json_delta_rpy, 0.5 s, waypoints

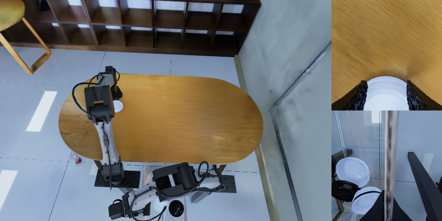R -117 107 -71, 0 -10 -100, -1 100 -10, 3. L 450 338 24, 12 16 -98, 60 -80 -5, 49. Camera -195 15 956, 54 0 -84, 4 -100 2

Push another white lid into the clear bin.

{"right": {"position": {"x": -0.2, "y": 0.2, "z": 0.0}, "grip": 0.00}, "left": {"position": {"x": -64.2, "y": -60.6, "z": 10.0}, "rotation": {"roll": -5.7, "pitch": 2.5, "yaw": 1.0}, "grip": 0.51}}
